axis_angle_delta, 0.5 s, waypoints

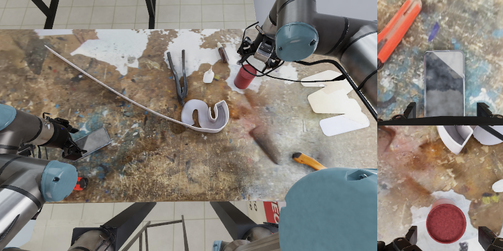R 677 -299 126, 0 0 -100, 49 87 0, 88. L 393 370 62, 0 0 -100, 88 47 0, 88. Camera 294 -38 682, 25 -1 -97, -1 -100 1

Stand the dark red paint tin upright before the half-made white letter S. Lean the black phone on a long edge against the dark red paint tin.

right position: -0.2 0.3 -6.2; rotation: 0.08 0.96 0.25 0.2
left position: -0.2 0.1 -5.6; rotation: 0.00 -0.73 0.68 0.5
